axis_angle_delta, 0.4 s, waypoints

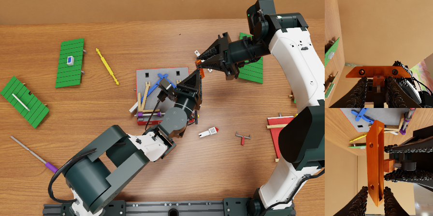R 407 -84 247, 3 86 -50, -100 6 4, 19. L 383 -78 209, 90 -43 10, 3 28 96, 26. Camera 67 33 789, 35 0 -94, -2 -100 0

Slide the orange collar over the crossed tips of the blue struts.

right position: 0.0 0.0 0.0; rotation: -0.36 -0.48 0.80 0.7; gripper: 0.6
left position: 0.2 0.1 0.0; rotation: -0.36 0.30 0.89 0.3; gripper: 0.0
